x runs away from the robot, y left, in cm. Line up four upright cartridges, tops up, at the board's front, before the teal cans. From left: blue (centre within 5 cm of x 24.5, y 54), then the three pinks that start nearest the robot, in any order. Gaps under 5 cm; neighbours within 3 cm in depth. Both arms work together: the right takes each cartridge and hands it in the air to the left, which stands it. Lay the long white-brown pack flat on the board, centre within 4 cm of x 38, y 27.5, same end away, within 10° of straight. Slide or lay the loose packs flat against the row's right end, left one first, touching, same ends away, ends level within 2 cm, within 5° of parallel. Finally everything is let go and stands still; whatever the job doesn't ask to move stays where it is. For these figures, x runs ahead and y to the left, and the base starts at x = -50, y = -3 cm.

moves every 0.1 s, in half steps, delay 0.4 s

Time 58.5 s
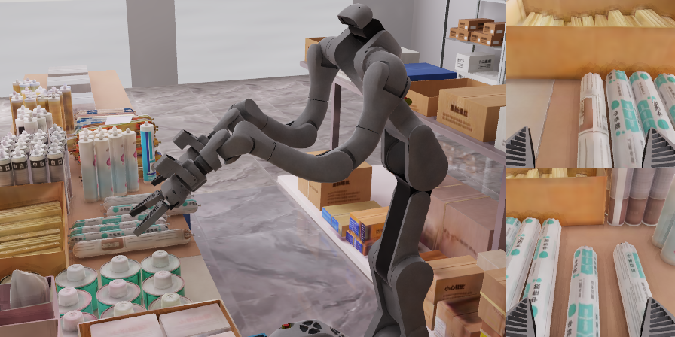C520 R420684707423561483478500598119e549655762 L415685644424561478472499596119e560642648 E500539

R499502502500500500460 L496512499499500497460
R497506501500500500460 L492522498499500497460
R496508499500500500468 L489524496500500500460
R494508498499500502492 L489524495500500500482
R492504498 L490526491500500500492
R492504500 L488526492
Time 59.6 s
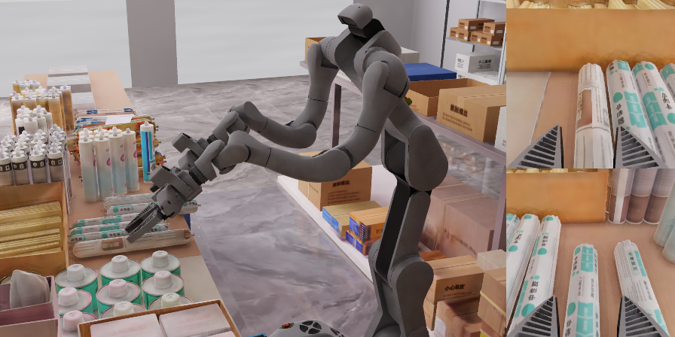C520 R419688707423561483478499597066e549655763 L411695643424562478473500596056e558640648 E500539

R490514499 L505500485
R490510499 L504498487
R490508499 L503500490
R490508497 L502502494
R489506496 L503504499
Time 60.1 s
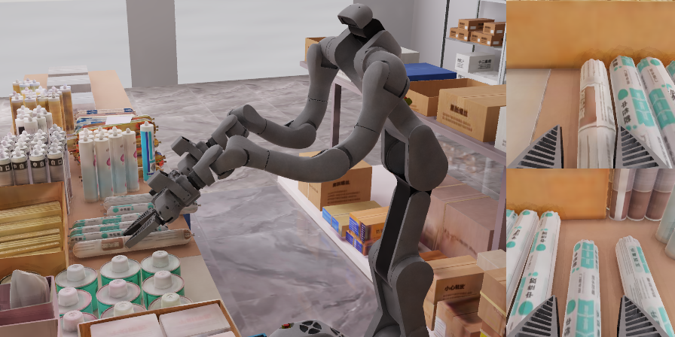C520 R418691706423561483478499597066e549655764 L410697641424562479473500596056e557640647 E500539

R490504497 L503508499
R490502499 L503508499
R492502498 L503508499
R492500498 L504508499
R492500498 L504508499
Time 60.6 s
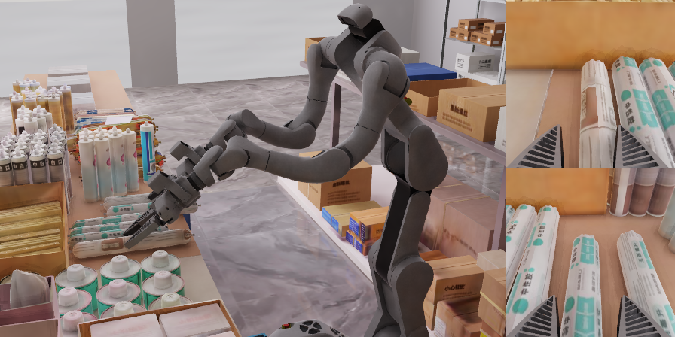C520 R417694706423561483478499598066e548655765 L410697640424561479473500596056e558640647 E500539

R492500498 L504508499
R492500498 L504508499
R492498498 L504508499
R492496500 L504508499
R492496498 L504508499
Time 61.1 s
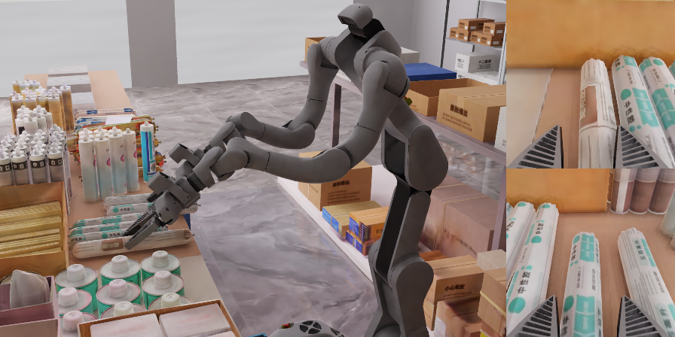C520 R416696706423561483478499598066e548656765 L410697641424561478472500596056e558640647 E500539

R492498498 L504508499
R492498498 L504508499
R492498500 L503506499
R492498498 L502506501
R494498498 L502504501
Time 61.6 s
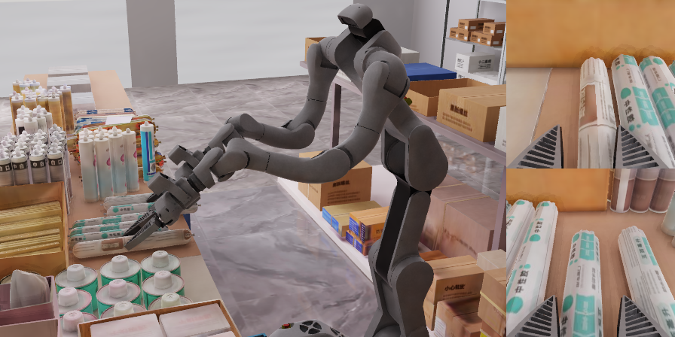C520 R415697706423561483478499598066e548656765 L410698641424561479472500596056e558640647 E500539

R494496498
R492498498 L500502500
R494498498
R494494498
R494492498
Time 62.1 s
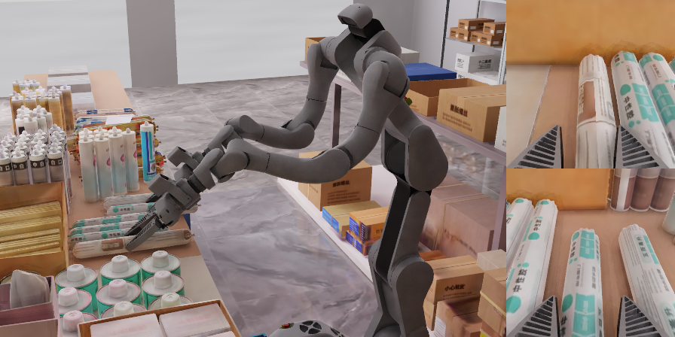C520 R415699706423561483478499598066e547656765 L410699641424562478473500596057e558640648 E500539

R494492498
R494492498
R494494498
R496496499
hold
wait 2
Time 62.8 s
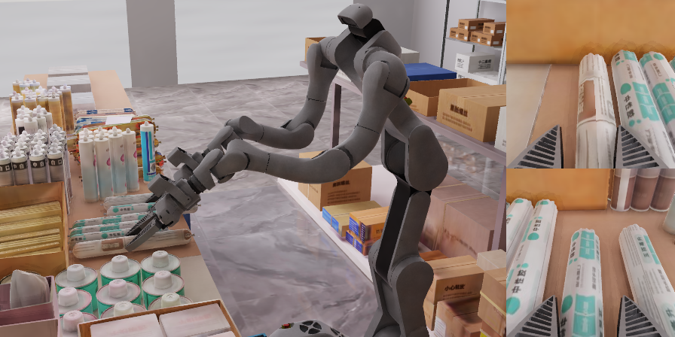C520 R414699705422561483478499598066e547656765 L410700641424562478472500596057e558640648 E500539

R500498500500500500460 L500498500500500500460
R500498500500500500460 L500498500500500500460
R501500503500502500460 L501498498500500500462
R502498501500500500464 L500498500500500500467
R500498500500500500465 L500498500500500500467
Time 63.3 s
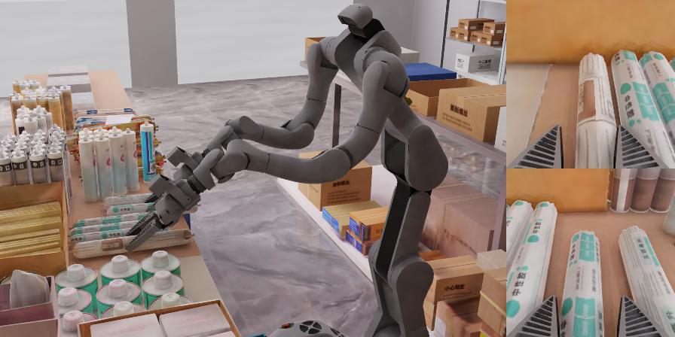C520 R414698705422561483478499598048e547656766 L410700641424562478472500596039e558640648 E500539

R500498500500500500465 L500498500500500500467
hold
R501488503 L503486499
R500476506 L507476498
R500472506 L507466498
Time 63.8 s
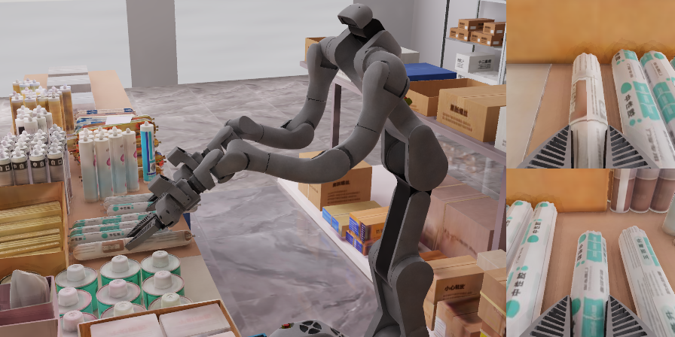C520 R414698705422561483478499598036e547655765 L410700641424562478472500596033e558640647 E500539

R501472504 L504462501
R500482500 L499474502
R501494498 L495484503
L495488503
L495488503
L495488503
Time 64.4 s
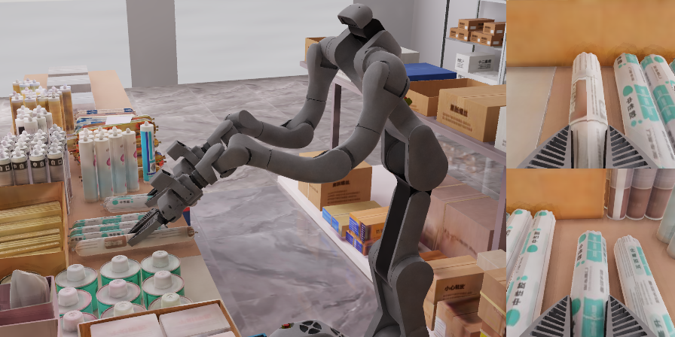C520 R414693707422560483479499598036e547655765 L413696640425562478472501596033e559640647 E500539

L495488503
L496490501
L496492501
L497494501
L498496499
L500496500
hold
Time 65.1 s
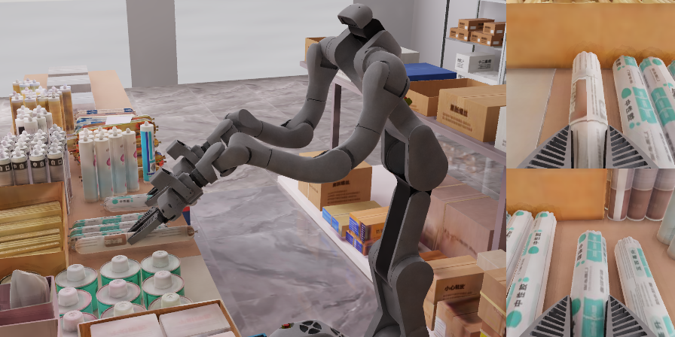C520 R414693707422561483478499598036e546655765 L412695640425562478472500596033e559640647 E500539

hold
hold
L508506469e512498489
L525514399e532496464
L546518336e550492446
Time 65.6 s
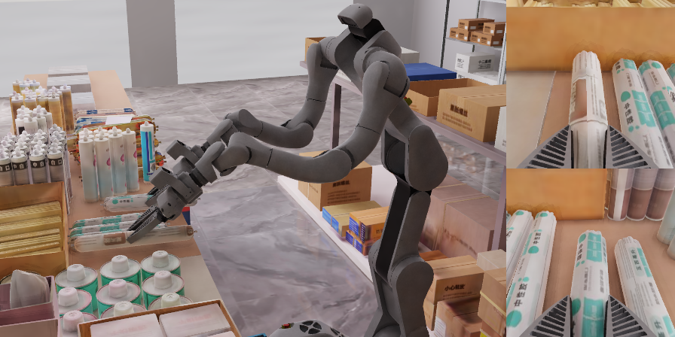C520 R414693707422561483478499598036e546655765 L412694640424562478472500596033e560640646 E500539

L549516354e546492453
L529512432e524496478
L510508486
L503504499
L503504497
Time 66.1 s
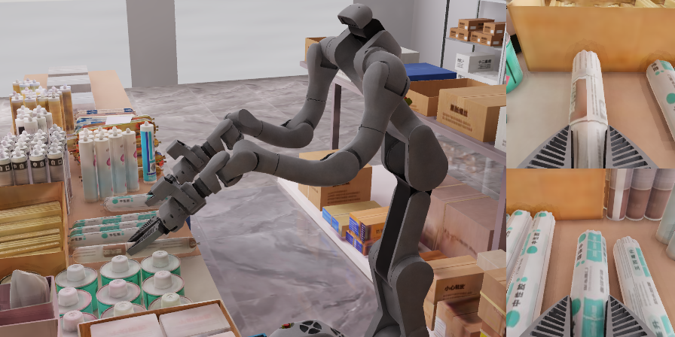C520 R414693707422561483478499598036e546655765 L418695617424561478472500596033e564639640 E500539

L503502497
hold
hold
R493498489500498500490e489496501
R473500466500492500490e461488503
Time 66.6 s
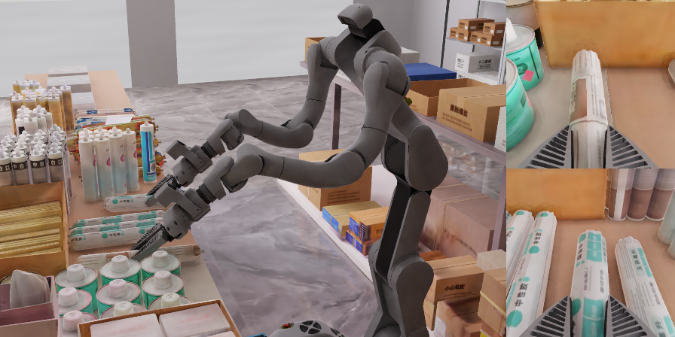C520 R414693706422561483478499598036e545655765 L419696615424562478472500596033e566639638 E500539

R445498447499486502490e430478510
R417492451497488503490e408468513
R400486479499494504490e405460517
R400480505e416458516
R424478516e444470512
R459480510e477486506
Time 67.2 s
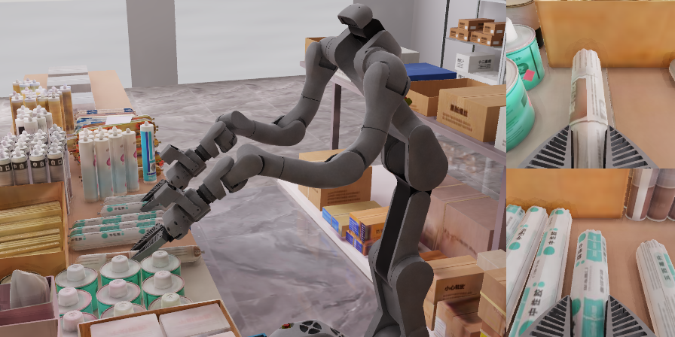C520 R405696696426563476469500595036e534651766 L419696615424562478472500596033e566639638 E500539

R485486502
R495490496
R497492497
R497492497
R497492497
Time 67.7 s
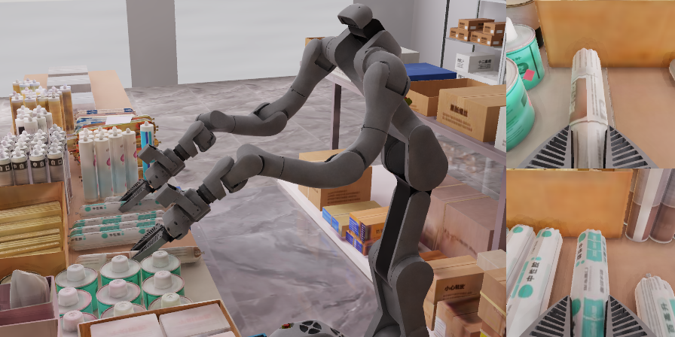C520 R394695698425562477469499595036e523645768 L419696615424562478472500596033e566639638 E500539

R496492499
R498496499
hold
hold
hold
hold
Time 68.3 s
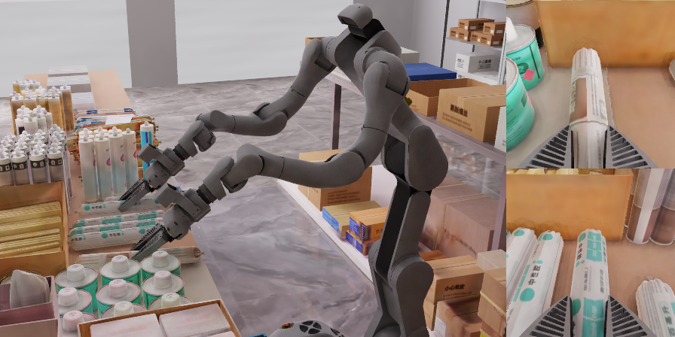C520 R393694698425561476469500595036e523645768 L419696615424562478472500596033e566639638 E500539

R499502497 L500502500
R497506497 L498504499
R495506494 L498506499
R494502494 L497504501
R495502494 L496502501
R495502494 L496502501
R495500494
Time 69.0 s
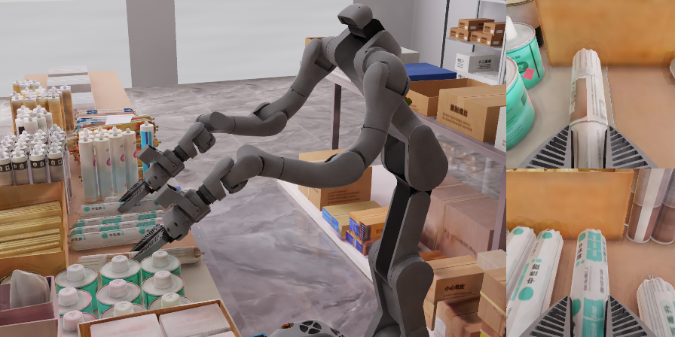C520 R393695698425561476470499595036e523645767 L419698615425562478472500596033e566639638 E500539

R495498494 L496498501
R495498494 L496498501
R497498495 L496500501
R497498495
R497500495500498500490
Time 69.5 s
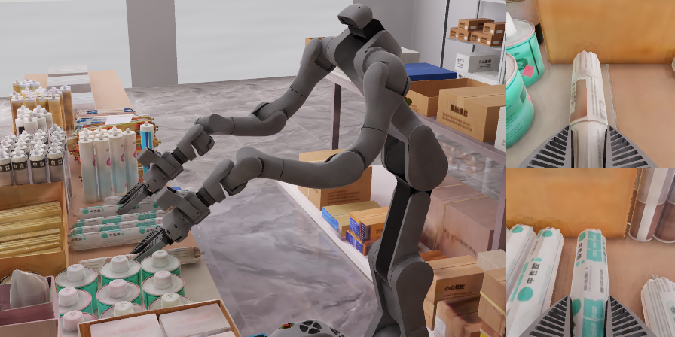C520 R392697697424561476470499595036e522645767 L419699615425562478472500596033e566639638 E500539

R497500495 L497498501
R496500499 L496500501
R496500501
R496500499 L497500501
R496500499
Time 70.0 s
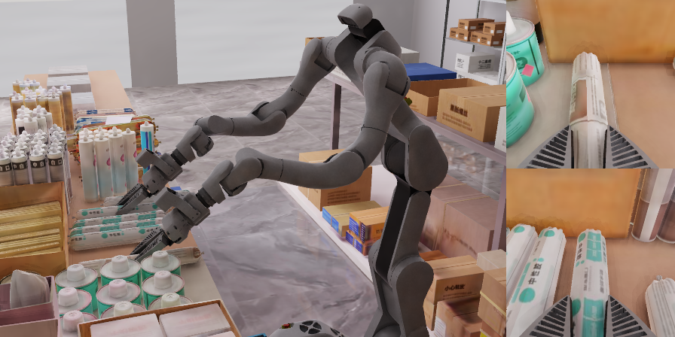C520 R391698695425561475469500595036e522644766 L419699614425562478472500596033e566639638 E500539

R497500497 L497500501
R497502495 L498502499
R499502496
hold
hold
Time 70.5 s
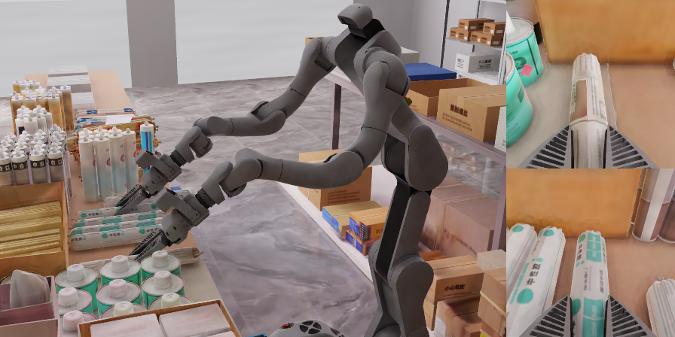C520 R390698695425561476469500595036e521644766 L418700614425562478472500596033e566639638 E500539

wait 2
R503500499500498500520 L502500501502500501529
R502500501500498500520 L502500501502500501529
R501500503500500500519 L502502501500500500526
R503502503500500500505 L504502499500500500505
R501502503 L504502499
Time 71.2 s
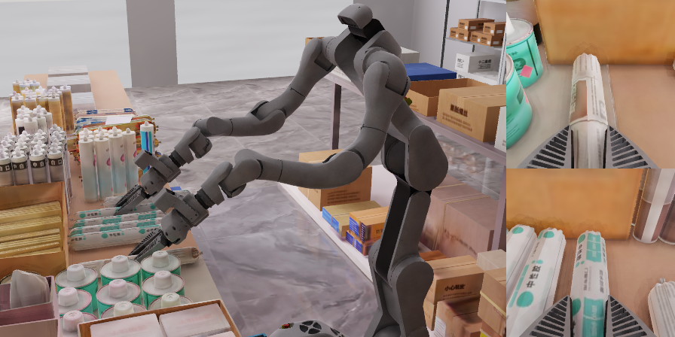C520 R390698695424561475469500595036e521643765 L418700614424561478472500596035e565639638 E500539

R503504503
R503504503
R504496501487502496500
R506490502471502491500
R504486508466502489500
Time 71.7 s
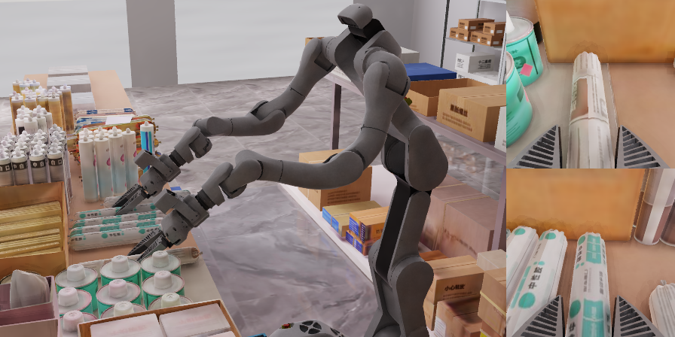C520 R390698695424560475468499595054e521644766 L418700614424562478472500596059e566639638 E500539

R505488510466502489500
R505488510466502489500
R505490510468502488500
R503490509468502490500
R504488508466502489500
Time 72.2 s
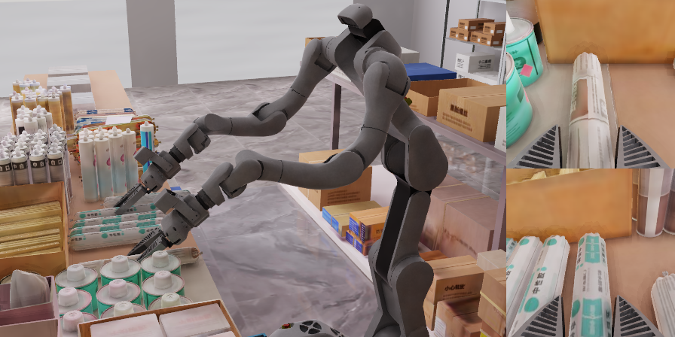C520 R391696695429559462470523593054e523646770 L418700614424561478472500596059e566639638 E500539

R506494495479502493500
R508498481
R509498478
R509500478
R508502475
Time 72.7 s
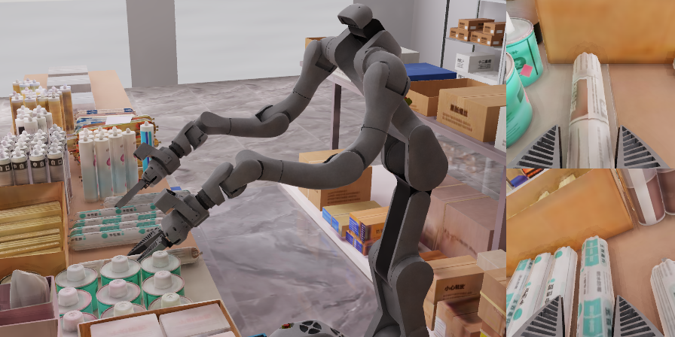C520 R392693697433553448474549583054e524649775 L418700614424561478472500596059e566639638 E500539

R508502481
R507500485
R504498487
R504496487
R504496489
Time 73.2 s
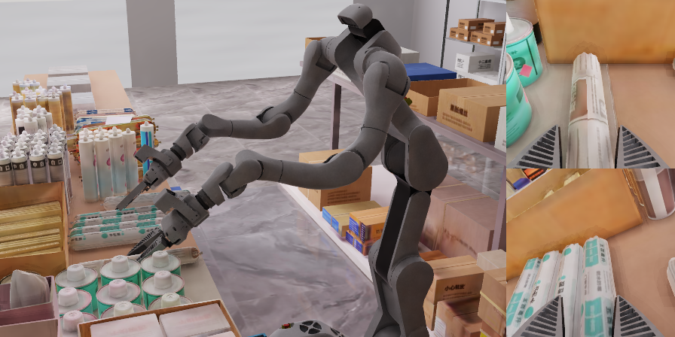C520 R394694691433553448475550583055e526649773 L418700614424561478472500596059e566639638 E500539

R504486495508500502500 L501488502
R506476500515500505500 L503476503
R508466502519498506500 L508472502
R508472502517498505500 L508478500
R505470504517498505500 L508478502
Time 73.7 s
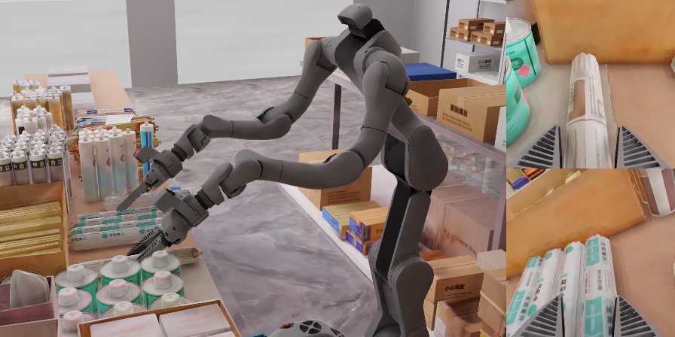C520 R395693690432554450476548584055e526649771 L417699615424561479473499596059e566639638 E500539

R506470506517498505500 L508476502
R506466506519498508500 L508472502
R507472504517498507500 L506476502
R504482501508498502500 L504488501
R500492500 L502496501
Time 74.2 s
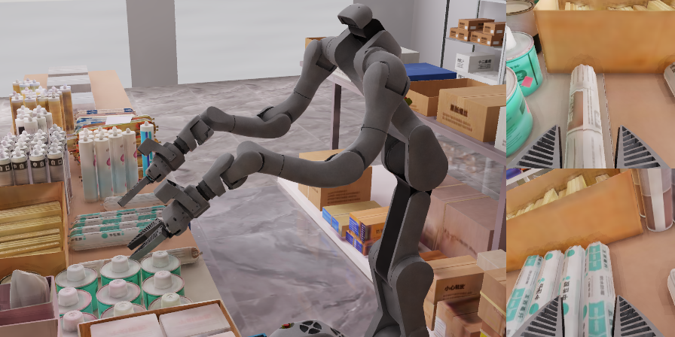C520 R396687692430558458473534590055e526648770 L419692616424561479473499596059e566639638 E500539

R500496500
hold
hold
hold
L501496504501502502500e504502499
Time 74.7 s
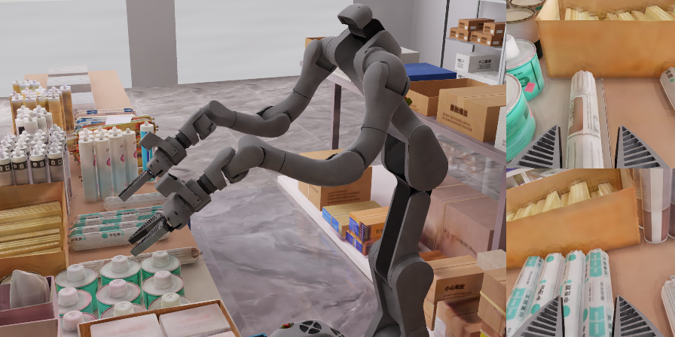C520 R397684692429558461472528592055e525647769 L419689616424561479473500596059e567639638 E500539

L504490520502506507500e518510501
L512484541503512511500e539522504
L523476561504518516500e558532507
L535466576505522518500e577536509
L551456593504526522500e593538512
L568446605501530523500e605534513
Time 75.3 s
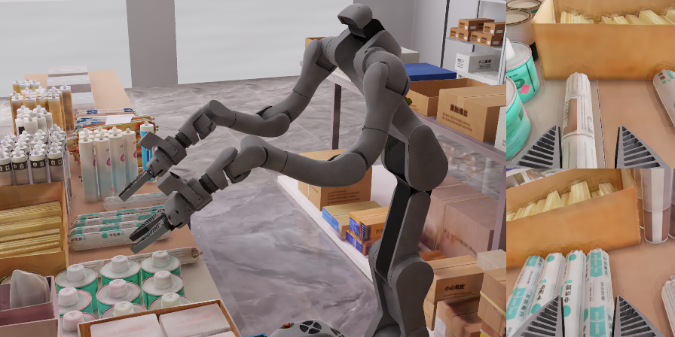C520 R397684692429559461472527592055e525647769 L420687621420558484477496597059e572641638 E500539

L585440618499534523500e612528516
L597434626497534522500e614520516
L604432630496534520500e610510515
L609436630495534517500e604502515
L605442620493532515500e592496514
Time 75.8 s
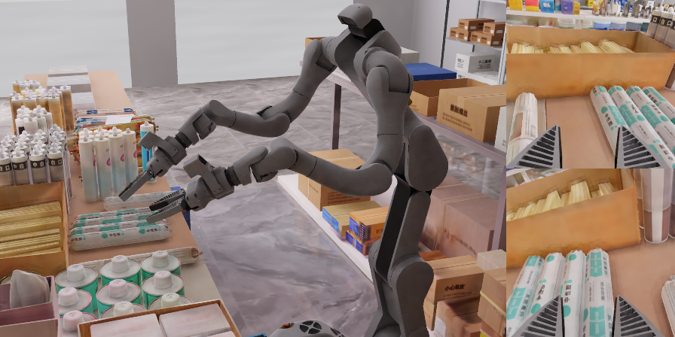C520 R397684692429559461472527592055e525647769 L432671646409540507504491600059e592649641 E500539

L595452605495528511500e578492511
L576466580496522507500e558490507
L546482548494514505500e536494505
L520496517498506501500e516496503
L506500502
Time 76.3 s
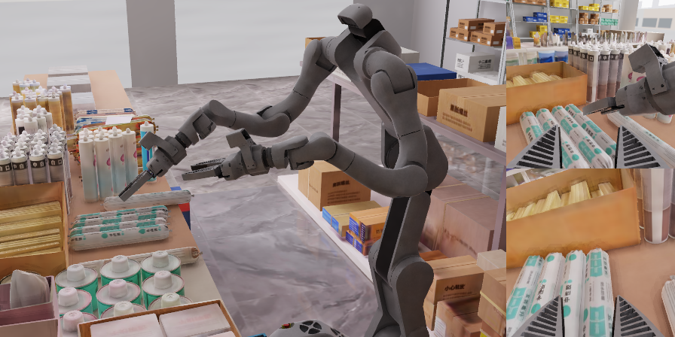C520 R397684692429559461472527592055e525647769 L457654677409527532533497594059e614650644 E500539

hold
hold
hold
R506502514504502501500e507506504
R521510553511502504500e523520522
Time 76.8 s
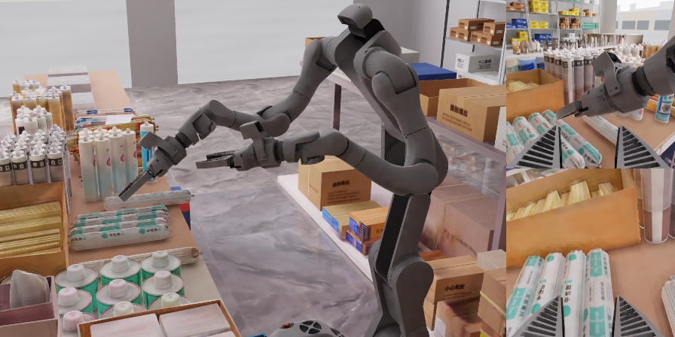C520 R397684692429559461472527592055e526648770 L463651683411526538539499592059e620649644 E500539

R543520597522504505500e543536543
R560526631529506507500e558544557
R567520636531504507500e565544562
R562514624529504507500e559534554
R546508583520502504500e543522538
R524506537510500501500e521510519
R510506509
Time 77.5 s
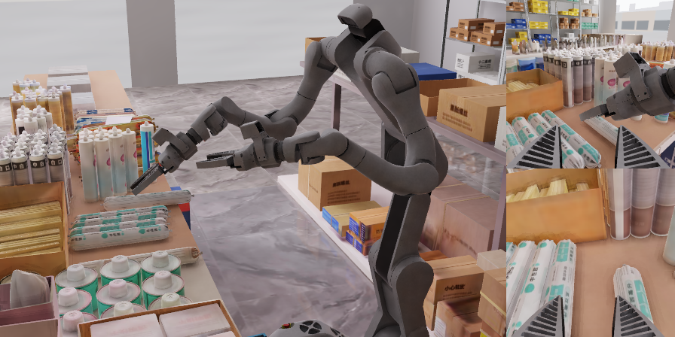C520 R406685715424560475475509596055e533654777 L463651683411526538539499592059e620649644 E500539

R506504500
R506504500
R507504498
R507504498
R505502497
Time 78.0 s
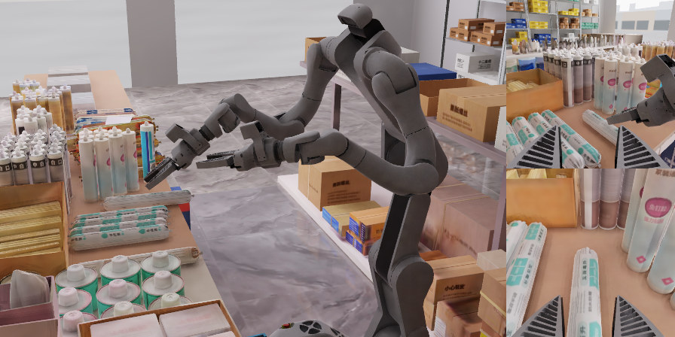C520 R411685726423561481476499597055e539657783 L463651683411526538539499592059e620649644 E500539

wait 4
R495508496499500502512 L500498500500500500522
R490516493499500502512 L500498500499500502522
R482516497498502501507 L500498500499500502512
R482508497
R484502497
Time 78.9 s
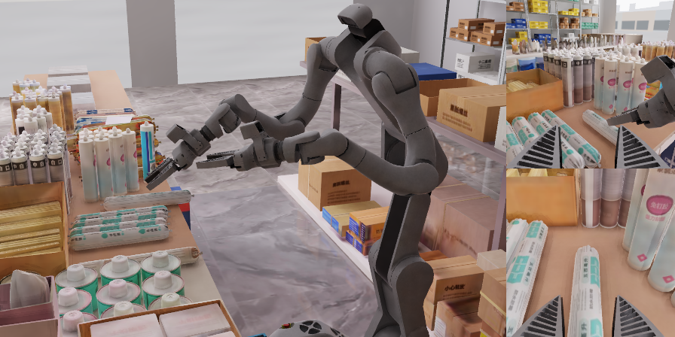C520 R412687725423561481474499597060e539657783 L463651683411526538539499592069e620649644 E500539

R484500497
R485502500
R485500502
R485500502e503500490
R485500500e503500490
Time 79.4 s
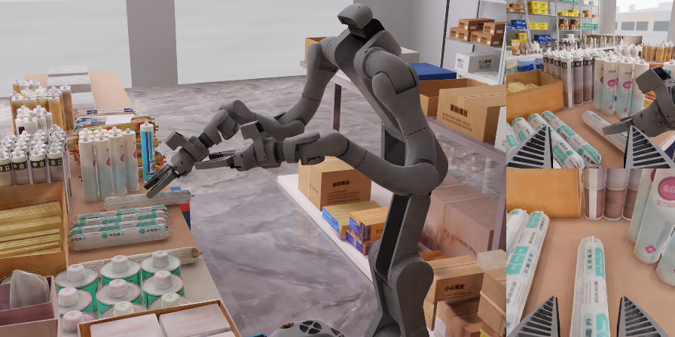C520 R411692724424562480474499597066e539658784 L463651683411525538539499592080e620649644 E500539

R492504498
R492502500
R492500500
R491500501
R491500501
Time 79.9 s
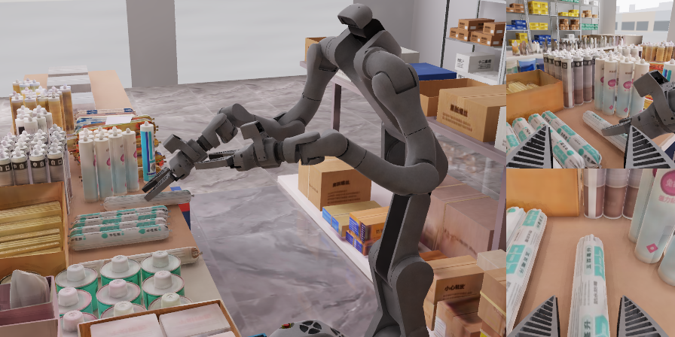C520 R409695724424562481475499597066e540658783 L463651683411525538539499592080e620649644 E500539

R491500501
R491498501
R491498501
R492496500
R492496500
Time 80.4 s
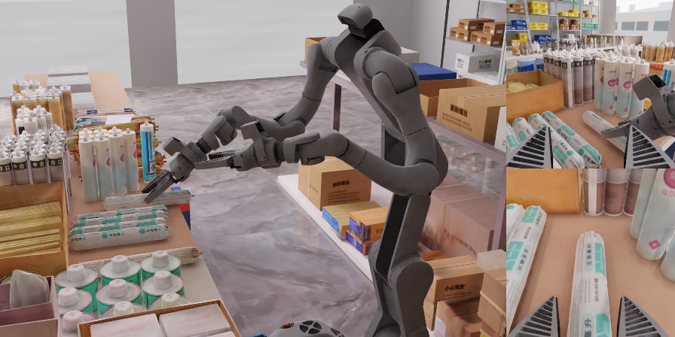C520 R409696723424562480475499597066e540658784 L463651683411525538539499592080e620649644 E500539

R492496500
R489496501
R489496501
R489496501
R490494499
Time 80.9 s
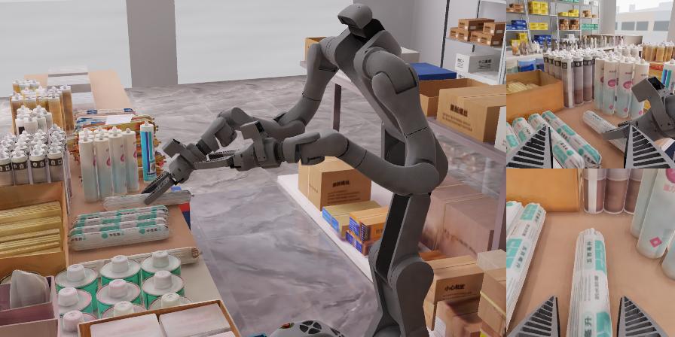C520 R409698723424562480475499597066e540658784 L463651683411525538539499592080e620649644 E500539

R489494501
R489492501
R491490501
R492490500
R492490500
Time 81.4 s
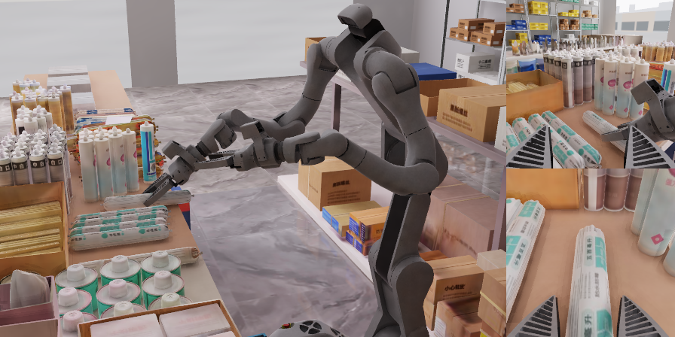C520 R409699723424562480475499597066e540658784 L463651683411525538539499592080e620649644 E500539

R494494500
R496496501
R498496501
R498496499
R498496499
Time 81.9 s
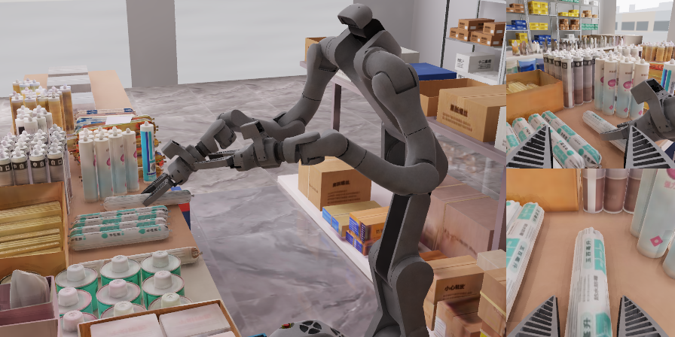C520 R408699723423561481475500597066e540658784 L463651683411525538539499592080e620649644 E500539

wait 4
R500498500500500500460
R500498500500500500460
R502498501500500500460
R502498501500500500463
R500498500500500500463
R500498500500500500463
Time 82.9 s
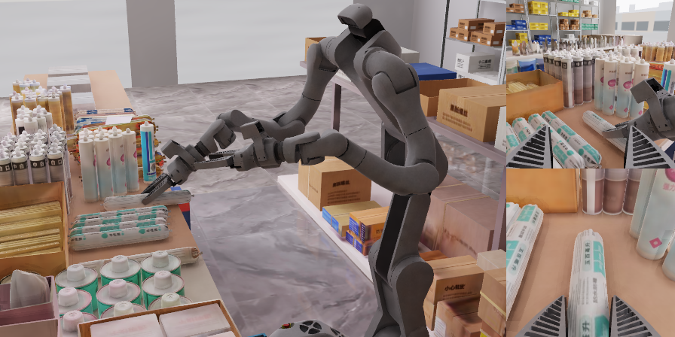C520 R407699724423561481475500597038e540658784 L463651683411525538539499592080e620649644 E500539

R501486502
R501474504
R498468506
R499472504
R499484502
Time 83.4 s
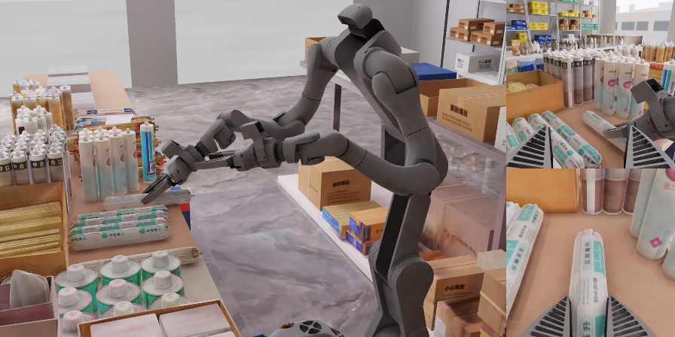C520 R407698724423561481475500597037e540658784 L463651683411525538539499592080e620649644 E500539

R502494501
hold
hold
hold
hold
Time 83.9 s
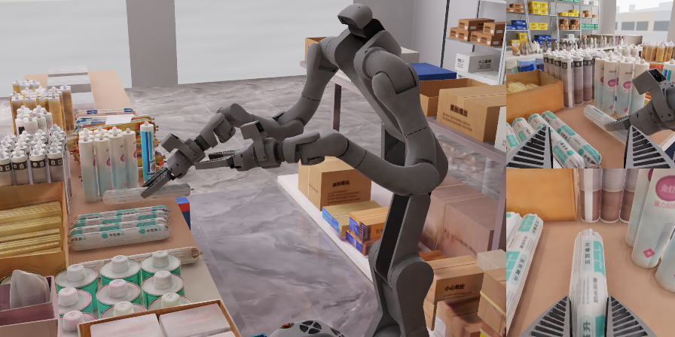C520 R407693725423561481475500597037e539657783 L463651683411525538539499592080e620649644 E500539

R496500493e495496494
R481504473e481490488
R465508450498496499490e463480478
R444500437496496501490e447470469
R433494433e440462465
R428488440499498504490e438458464
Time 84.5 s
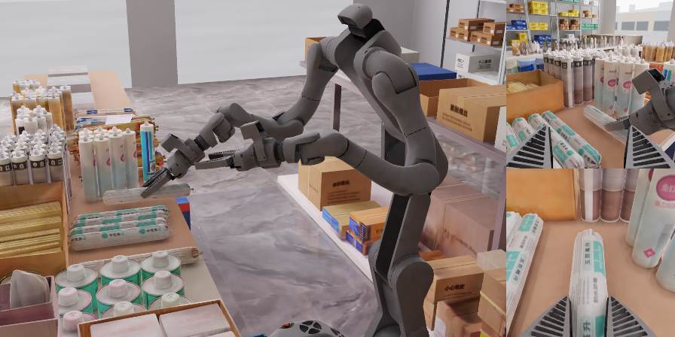C520 R406695723424562481475499597037e536656782 L463651683411525538539499592080e620649644 E500539

R431482452e445458468
R441480467e456464474
R458480481499500504490e474476484
R478484489e488488492
R491488495
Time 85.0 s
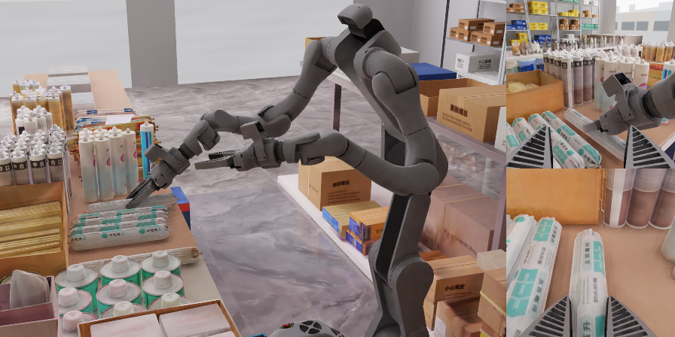C520 R393698708425563478471500596037e525649776 L463651683411525538539499592080e620649644 E500539

R495490496
R495492496
R495492496
R494492498
R496494499
